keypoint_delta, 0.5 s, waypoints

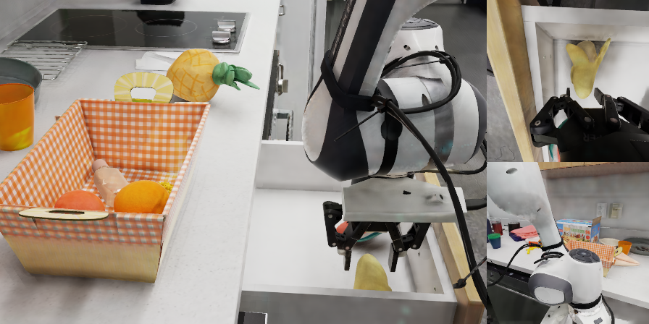R 175 527 654, 0 100 5, -100 0 4, 59. Camera 607, 0 49 87, 100 0 0

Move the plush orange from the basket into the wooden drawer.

R468324485515492510525506499
